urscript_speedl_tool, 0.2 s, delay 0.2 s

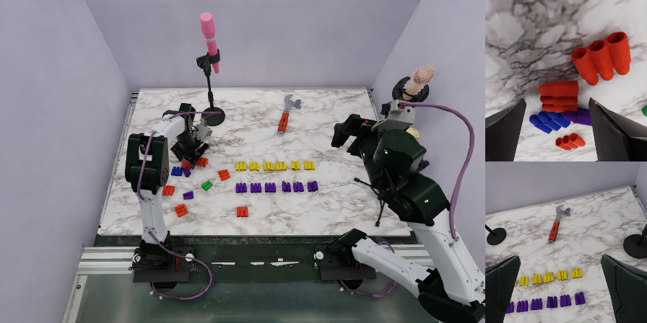R 291 544 420, 3 15 99, 98 18 -6, 87. L -219 924 544, 7 100 6, 80 -2 -60, 64. Camera 947, 0 86 51, 100 0 0

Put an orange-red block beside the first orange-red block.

speedl(in_tool([0.000, 0.000, 0.000, 0.00, 0.00, 0.00]), a=5) # right
rq_move(0) # right
speedl(in_tool([0.004, -0.003, 0.000, 0.00, 0.00, 0.00]), a=5) # left
rq_move(65) # left
